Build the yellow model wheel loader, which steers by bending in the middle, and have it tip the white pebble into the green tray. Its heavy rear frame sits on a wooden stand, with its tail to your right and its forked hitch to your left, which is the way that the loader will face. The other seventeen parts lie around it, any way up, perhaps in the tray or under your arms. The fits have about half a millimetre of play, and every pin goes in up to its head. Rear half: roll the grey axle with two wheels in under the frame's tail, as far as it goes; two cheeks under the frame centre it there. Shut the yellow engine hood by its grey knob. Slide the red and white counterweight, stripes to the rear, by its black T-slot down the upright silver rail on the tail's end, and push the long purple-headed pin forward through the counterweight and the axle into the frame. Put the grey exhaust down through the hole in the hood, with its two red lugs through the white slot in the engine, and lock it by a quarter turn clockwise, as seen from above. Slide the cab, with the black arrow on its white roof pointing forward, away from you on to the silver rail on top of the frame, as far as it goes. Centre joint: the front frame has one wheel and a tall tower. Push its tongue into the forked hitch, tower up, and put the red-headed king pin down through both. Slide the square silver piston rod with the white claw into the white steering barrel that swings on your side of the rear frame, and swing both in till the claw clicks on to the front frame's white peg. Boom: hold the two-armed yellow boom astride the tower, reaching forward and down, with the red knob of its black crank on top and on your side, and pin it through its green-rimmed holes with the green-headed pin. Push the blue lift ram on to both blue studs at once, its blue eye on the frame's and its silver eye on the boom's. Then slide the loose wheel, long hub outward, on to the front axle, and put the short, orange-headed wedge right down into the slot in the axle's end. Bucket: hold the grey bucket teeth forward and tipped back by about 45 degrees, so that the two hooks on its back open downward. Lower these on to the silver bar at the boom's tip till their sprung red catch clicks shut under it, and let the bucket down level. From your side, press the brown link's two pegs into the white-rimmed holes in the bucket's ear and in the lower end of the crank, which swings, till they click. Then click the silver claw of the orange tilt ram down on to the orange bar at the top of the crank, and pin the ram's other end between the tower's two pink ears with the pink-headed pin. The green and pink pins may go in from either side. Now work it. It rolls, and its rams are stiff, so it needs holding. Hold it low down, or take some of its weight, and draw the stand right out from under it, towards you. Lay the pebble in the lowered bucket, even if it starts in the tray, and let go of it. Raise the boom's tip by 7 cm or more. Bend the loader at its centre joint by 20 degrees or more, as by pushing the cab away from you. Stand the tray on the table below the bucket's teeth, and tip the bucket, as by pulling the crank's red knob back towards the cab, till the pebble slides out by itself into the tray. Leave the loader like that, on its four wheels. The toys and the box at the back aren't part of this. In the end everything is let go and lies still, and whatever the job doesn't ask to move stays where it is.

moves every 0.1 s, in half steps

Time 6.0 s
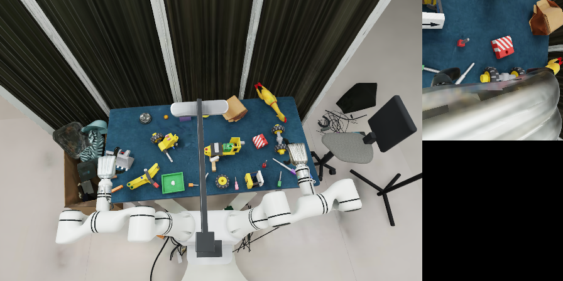C563 R593789380464581546493449586099e620720304 L387789371530574560484442580101e378724285

R498530502489500509483
R498560506478502518483
R500548504483502511495
R498546502483502511485
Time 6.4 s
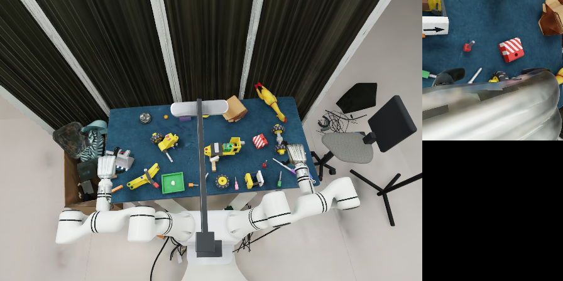C563 R592797381456582537498458591079e620722306 L387789371530574560484442580101e378724285

R494562501478502520484
R496546500485500511495
R494544498485500511487
R490558499476502518486
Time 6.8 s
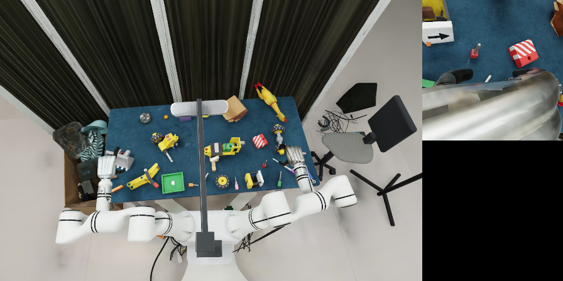C563 R591807381447580527503470595057e619725309 L387789371530574560484442580101e378724285

R488572495472502520486
R487566493474502520492
R485564489474502520494
R485556491476500518500
